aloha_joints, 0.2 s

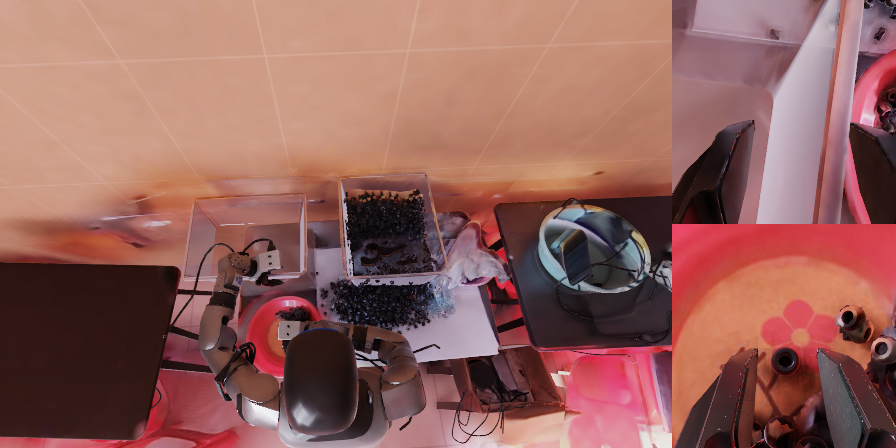R joints -43 -9 67 2 20 41 14, 165 124 13, 4 70 -71, 100 -7 -1, 28. L joints -63 54 -44 33 -17 12 -75, 329 132 109, 2 -63 -78, -100 -9 4, 46. Camera 23 -13 1073, 43 -3 -90, -7 -100 0
[-1.102, 0.935, -0.766, 0.576, -0.304, 0.203, -1.314, 0.56, -0.749, -0.151, 1.162, 0.041, 0.356, 0.713, 0.244, 0.34]

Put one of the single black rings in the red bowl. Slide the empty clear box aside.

[-1.128, 0.935, -0.755, 0.574, -0.308, 0.210, -1.317, 0.57, -0.751, -0.148, 1.160, 0.037, 0.352, 0.708, 0.239, 0.35]
